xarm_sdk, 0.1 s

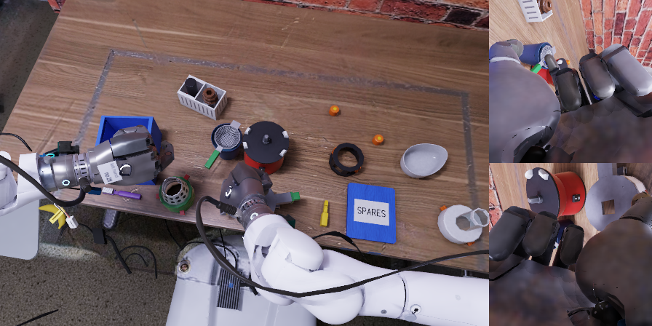R 377 6 118, 35 -41 -84, -76 -65 0, 91, tips -63 -113 232, -66 -220 232, -20 -138 138, 3 -141 131, 16 -149 122. L 433 232 178, 77 8 -63, 34 -89 30, 33, tips -71 150 212, -69 191 213, -36 150 119, -14 155 117, 2 161 108. Camera 187 0 810, 36 6 -93, 17 -99 0
right.set_servo_cartesian([377.3, 6.0, 118.0, 180.0, -32.3, -49.5])
right.set_gripper_position(812)
right.move_thumb(-63.4, -113.1, 232.2)
right.move_index(-66.0, -219.6, 232.0)
right.move_middle(-20.3, -137.9, 137.8)
right.move_ring(2.9, -141.1, 131.2)
right.move_little(16.3, -148.9, 122.2)
left.set_servo_cartesian([433.3, 232.3, 178.3, 154.5, -45.6, 39.5])
left.set_gripper_position(294)
left.move_thumb(-70.8, 149.9, 212.4)
left.move_index(-69.0, 190.5, 213.3)
left.move_middle(-36.4, 150.0, 118.7)
left.move_ring(-14.3, 155.4, 116.9)
left.move_little(2.1, 160.6, 108.4)

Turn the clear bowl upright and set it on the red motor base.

right.set_servo_cartesian([376.7, 5.8, 110.5, 180.4, -30.8, -49.7])
right.set_gripper_position(839)
right.move_index(-65.9, -219.4, 232.0)
left.set_servo_cartesian([431.8, 240.3, 179.1, 155.2, -44.1, 41.9])
left.set_gripper_position(309)
left.move_thumb(-70.7, 150.1, 212.3)
left.move_index(-68.8, 190.2, 213.3)
